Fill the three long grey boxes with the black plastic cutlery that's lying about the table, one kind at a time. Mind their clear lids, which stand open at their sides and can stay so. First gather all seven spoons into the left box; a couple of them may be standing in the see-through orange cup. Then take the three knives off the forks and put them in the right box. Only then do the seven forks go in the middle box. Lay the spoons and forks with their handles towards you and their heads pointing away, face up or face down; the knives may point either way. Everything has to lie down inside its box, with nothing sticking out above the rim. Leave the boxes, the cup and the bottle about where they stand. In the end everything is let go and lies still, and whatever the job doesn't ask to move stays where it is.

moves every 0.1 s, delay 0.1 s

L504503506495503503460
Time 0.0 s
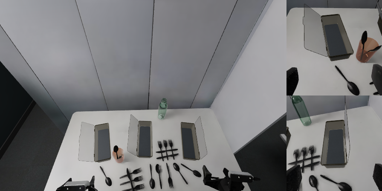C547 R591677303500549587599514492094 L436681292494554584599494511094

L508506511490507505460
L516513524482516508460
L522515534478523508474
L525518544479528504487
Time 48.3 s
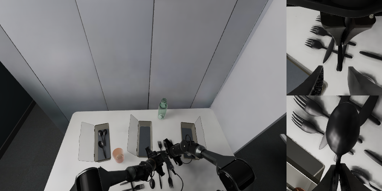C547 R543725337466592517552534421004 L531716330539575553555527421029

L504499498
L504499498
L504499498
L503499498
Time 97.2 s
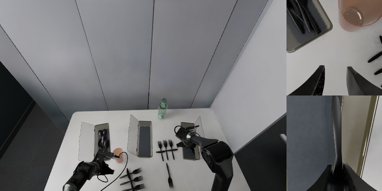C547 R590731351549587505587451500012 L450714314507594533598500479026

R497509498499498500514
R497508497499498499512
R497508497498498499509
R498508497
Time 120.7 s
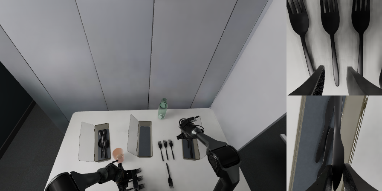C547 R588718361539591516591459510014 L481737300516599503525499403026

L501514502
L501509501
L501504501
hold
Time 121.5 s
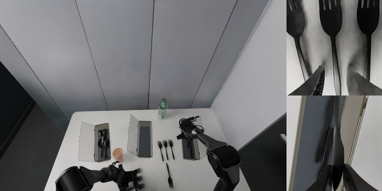C547 R588718361539591516591459510014 L481742301516599504526499403020

R500532502 L499500500500499500487
R500544502 L499500500500499500494
R500542502 L500494500500499500494
R500534502 L501487499500500499494
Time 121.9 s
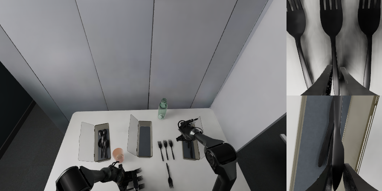C547 R588726361539591515591459510014 L481742301517599504527500404007

R500521502 L502475503
R500512501 L504465507
R500508501500500499514 L505464511
R501507500499500499511 L505467514501500501494
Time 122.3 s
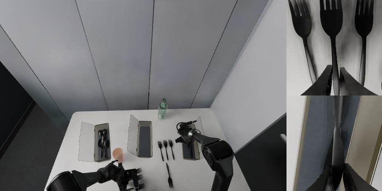C547 R588731362539591516591460509015 L482736302518598504527499404007

R500507500499499499508 L503478510
R500506500 L501487506
R500505500 L500493503
R499503500 L500495502
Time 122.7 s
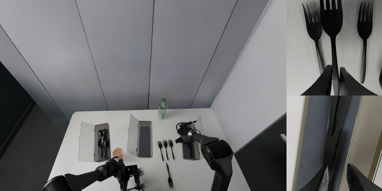C547 R588732362540590516591459510024 L483730304517598505528500404007

R499502500 L501494503
L501494503
L501495503
L501497502
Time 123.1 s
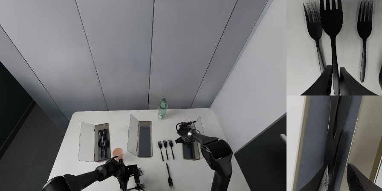C547 R588733362539590516591459510024 L483729304517598505527500404007

hold
hold
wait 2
R500492500 L504493508500495499494
R500483500 L509486516501489498494
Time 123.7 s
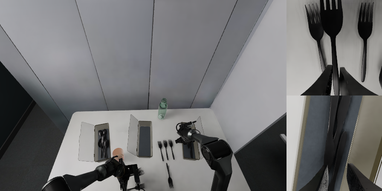C547 R588733362539590516591459510024 L483728305517598505528500404007

R498473495500500501500 L520474531502479495494
R496463491500499503500 L529466543502471494494
R490464476501497509500 L535465556503468494494
R484470463501495513500 L537470563503467496494
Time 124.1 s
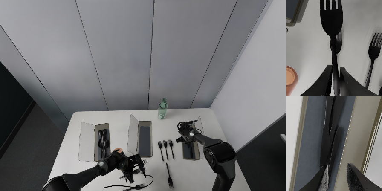C547 R588726360538591516591460511024 L490719316520597512549501413007

R477476442502492519500 L532483567502469500494
R470480430504489524500 L527493568501470502494
R466481427509486526500 L520506555498471505494
R465482429512486526500 L516515542495471506494
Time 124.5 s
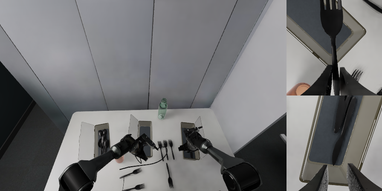C547 R582718340518596520596479518024 L501712338516596522576502435007

R471487446512488522500 L515528524491469509494
R477490462510491517500 L516537512488466511494
R484493482507494510500 L516549503488470511494
R490494494505497506500 L517556498490474510494
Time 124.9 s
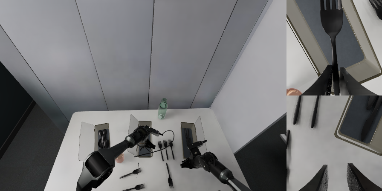C547 R575715322494595530596498527024 L506720348500599516594506465007

R494495500503498503500 L512549497494485507494
R496495502502499502500 L509538499497492504494
R496496502 L505521499
R496496502 L504510500
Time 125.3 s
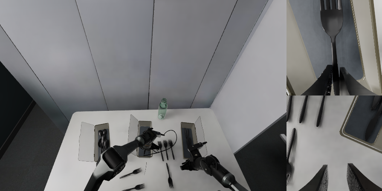C547 R574715321491595531596499529024 L509735348490599508598511482007

R497496501 L503505500501501500516
R498497502 L503504500501501500516
R498498502 L502504499500501500512
R499499501 L503503499
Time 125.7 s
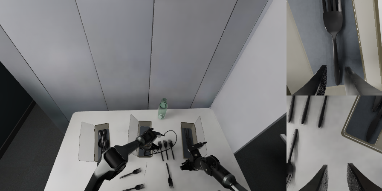C547 R573714321490594532596500529024 L509736348490599508598512483021

R499499501 L502503500
L502501500
hold
hold
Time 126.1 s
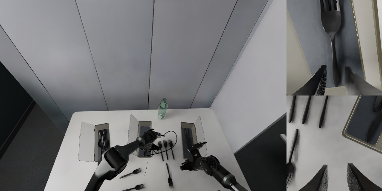C547 R573714321490594532595500530024 L510737348490599508598512482021

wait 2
R497502506497501500500 L498492499
R494505511494503500500 L496484497
R486512523487506499500 L492473491499504500500
R480522531481509498500 L489465485499508501500
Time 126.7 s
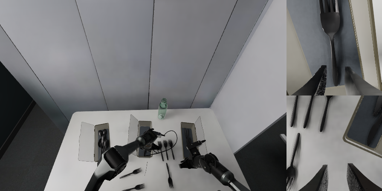C547 R572714324490595531596501529024 L510735348491599509598511481021

R473529542479512497500 L481467467495521503500
R470534546478514496500 L475472453492532505500
R475534538482512496500 L466477436489546507506
R481534527485510496500 L460480427488555507506
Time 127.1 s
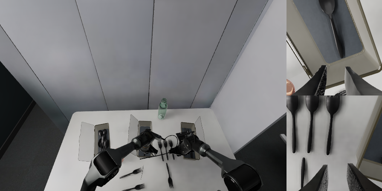C547 R562722340495599513599502516024 L505724339491599508590511458022

R491533511489507497500 L454485426487556506500
R497532501492504498500 L453491430486553505500
R501523496495502498500 L460497445488541503500
R501513496497501499500 L468500458490531502500
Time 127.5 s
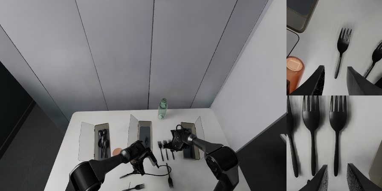C547 R558731345499600503600501509024 L492719316487599500549506413026

R502507496 L482501475494517500500
R502506495 L491500487497508500500
R502506494497500499500 L497500494
R502506494497500499500 L498500496
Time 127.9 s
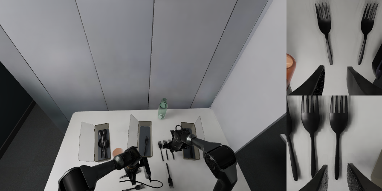C547 R558733345499600503600501509024 L487719309486599496530500405026

R502505495 L498500497
R502503495 L497500497
R502502496 L498500497
R502501497 L498500498
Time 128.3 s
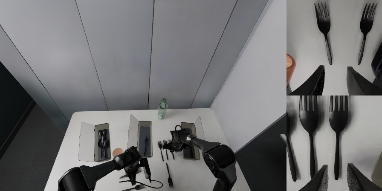C547 R558734345499600502600501509024 L487719308486599496530500405026

R501501498
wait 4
R501503501505501500500
R501506502509501499500
R499511503513501500500
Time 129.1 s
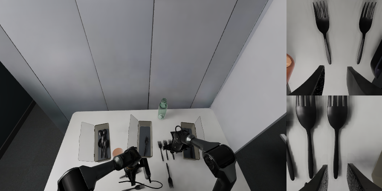C547 R558735343500600501600500508024 L486719308486599496530500405026

R497513507517500501500
R496512509514499502500
R495511509510499503500
R496506509506499502500
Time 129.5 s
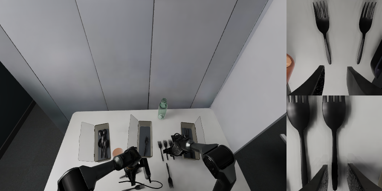C547 R559741343500599513600499506024 L486719308486599496530500405026

R497505506503499501500
R498503504
R498501503
R498500503
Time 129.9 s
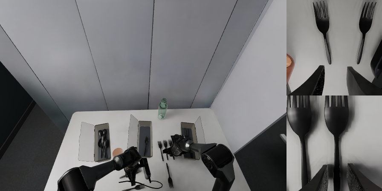C547 R558742344499599516600500506024 L486719308486599496530500405026

R498499503
R498499503502498500476
R498500503502498500476
R499500503502499500489
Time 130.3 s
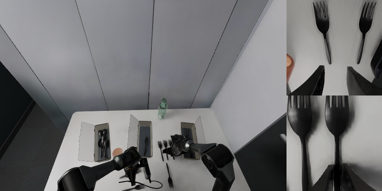C547 R558742344499599516600500506009 L486719308486599496530500405026

R500500501501499500494
R500493500500500500494
R499487499500500500494
R495474499
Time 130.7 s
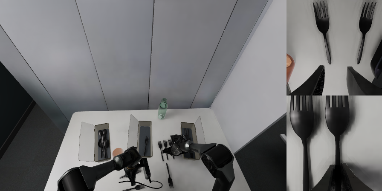C547 R558742345498598518600500507007 L486719308486599496530500405026

R490462500
R486460501
R485464501
R489476500
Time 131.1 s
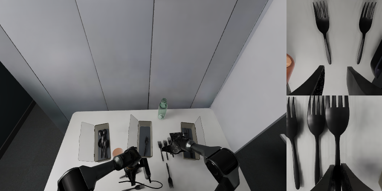C547 R555733345499598518600500508007 L486719308486599496530500405026

R494485500
R498491500
R498493501
R498492501
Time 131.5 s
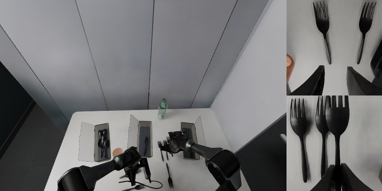C547 R553730344499598517600499509007 L486719308486599496530500405026

R498492502
R498494501
R499496501
hold
